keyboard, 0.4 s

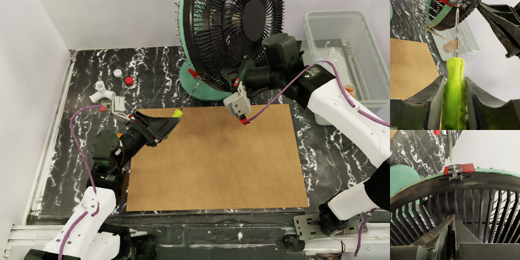R 45 642 542, -85 45 27, -41 -89 20, 0. L -98 695 433, 63 -5 77, 39 -84 -38, 23. Camera 942, -4 86 50, 100 5 0

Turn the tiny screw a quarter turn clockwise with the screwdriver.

L> r1 x23
